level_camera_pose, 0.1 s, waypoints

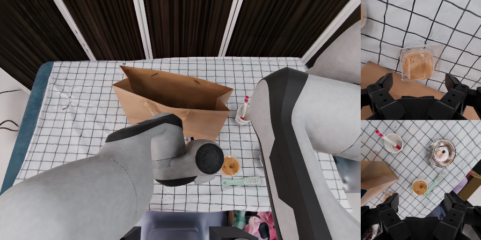R 257 494 176, 2 100 -1, 66 -2 -75, 75. L 36 749 174, -10 96 27, -95 -1 -30, 85. Camera 842, 0 93 38, 100 0 0
R564623294502600499566498425075 L509687294490596527405499470085

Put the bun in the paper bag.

R566623291500600500566500425074 L509687294491596528405500470085
